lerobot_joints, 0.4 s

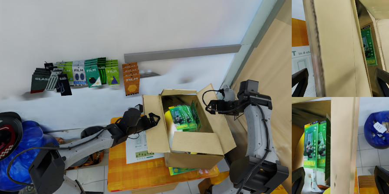R joints -17 93 103 -72 -23 -15, 377 -359 283, 52 25 -82, 12 -97 -21, 98. L joints -44 90 64 -2 3 -57, 339 -29 212, 59 -64 -48, -10 -65 75, 98. Camera -91 -9 873, 68 2 -74, 3 -100 1
{"right_j1.pos": -17.2, "right_j2.pos": 93.5, "right_j3.pos": 102.8, "right_j4.pos": -71.7, "right_j5.pos": -22.8, "right_j6.pos": -15.0, "right_grip.pos": 100, "left_j1.pos": -44.2, "left_j2.pos": 90.5, "left_j3.pos": 63.6, "left_j4.pos": -1.9, "left_j5.pos": 2.8, "left_j6.pos": -57.5, "left_grip.pos": 100}

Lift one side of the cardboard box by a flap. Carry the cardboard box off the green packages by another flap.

{"right_j1.pos": -16.2, "right_j2.pos": 92.4, "right_j3.pos": 100.8, "right_j4.pos": -71.3, "right_j5.pos": -21.5, "right_j6.pos": -13.1, "right_grip.pos": 70, "left_j1.pos": -44.3, "left_j2.pos": 91.4, "left_j3.pos": 66.6, "left_j4.pos": -2.2, "left_j5.pos": 2.5, "left_j6.pos": -57.5, "left_grip.pos": 70}
